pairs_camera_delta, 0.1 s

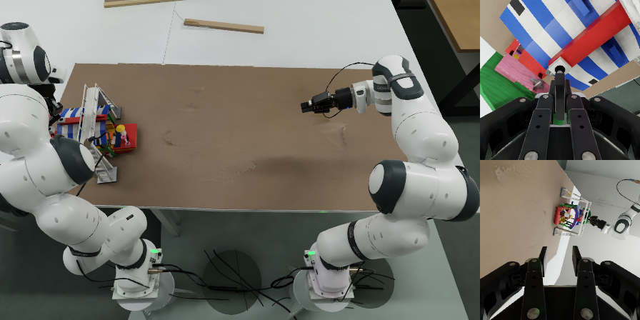R 237 -193 1058, -95 18 25, -28 -22 -93, 36. L -694 -167 1078, -16 62 77, 81 53 -25, 12. Camera 1126, 2 -46 -89

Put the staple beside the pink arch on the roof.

R: position x=+0 y=+0 z=+0 grip=-1 | L: position x=+0 y=+1 z=+3 rotation rx=+0.0 ry=+0.2 rz=+0.0 grip=-12
